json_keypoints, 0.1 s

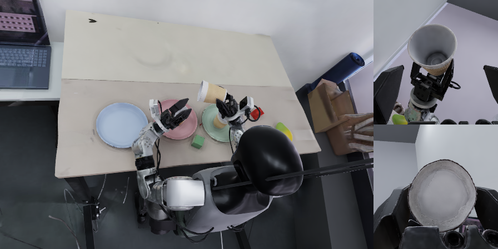R 302 -29 258, 29 70 65, 95 -27 -12, 56. L 282 68 215, 32 -67 67, -80 19 57, 82. Camera -80 304 806, 42 -32 -85, -14 -95 29
{"right": {"points": [267.3, -113.7, 179.7, 265.0, -18.7, 262.3, 338.0, -39.6, 253.0]}, "left": {"points": [244.6, 148.6, 135.2, 241.6, 77.4, 244.5, 323.2, 57.8, 186.2]}}

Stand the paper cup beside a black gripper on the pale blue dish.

{"right": {"points": [268.2, -101.4, 179.6, 262.1, -10.4, 266.0, 333.9, -29.2, 258.7]}, "left": {"points": [244.6, 146.9, 134.7, 241.2, 76.2, 244.3, 322.6, 55.7, 185.8]}}
